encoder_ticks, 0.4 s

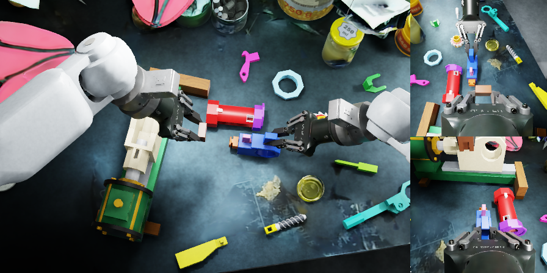R joints -42 26 -21 96 32 -15 -42, 429 -186 77, 25 67 -70, 93 -36 -1, 14. L joints -14 -57 65 -85 -33 25 62, 446 -42 185, -17 -48 -86, -94 35 -1, 30. Camera 91 33 1278, 30 -7 -95, -23 -97 0
1565,2348,1814,3140,2408,1880,1566,14,1891,1395,2789,1082,1672,2328,2750,30

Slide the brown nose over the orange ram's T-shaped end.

1565,2348,1814,3140,2408,1880,1566,0,1963,1287,2809,1201,1693,2287,2697,0
